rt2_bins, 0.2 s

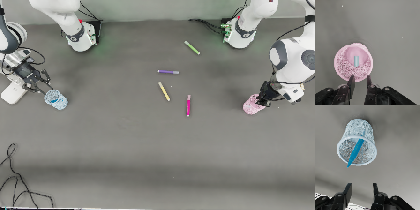R 427 -573 181, 42 45 -79, -73 69 0, 38. L 481 509 154, 2 -4 -100, 97 -22 3, 23. Camera 832 34 1057, -34 -4 -94, -1 100 -4

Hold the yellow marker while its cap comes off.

0 129 136 132 119 133 137 119 127 117 133 123 130 134 187
